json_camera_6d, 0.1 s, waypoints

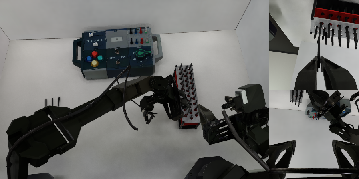R 200 39 582, -28 -44 85, -95 27 -18, 71. L 180 52 793, 69 35 63, -9 -83 56, 3. Camera 931, -2 -43 -90
{"right": {"position": [0.200, 0.039, 0.582], "rotation": [0.154, 0.856, 0.493, -0.946, 0.272, -0.176], "gripper": 0.071}, "left": {"position": [0.180, 0.052, 0.793], "rotation": [-0.716, 0.441, 0.541, -0.087, -0.826, 0.557], "gripper": 0.003}}

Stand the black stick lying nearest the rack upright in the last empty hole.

{"right": {"position": [0.200, 0.039, 0.581], "rotation": [0.154, 0.856, 0.493, -0.946, 0.272, -0.177], "gripper": 0.071}, "left": {"position": [0.180, 0.054, 0.795], "rotation": [-0.718, 0.435, 0.543, -0.087, -0.830, 0.551], "gripper": 0.000}}
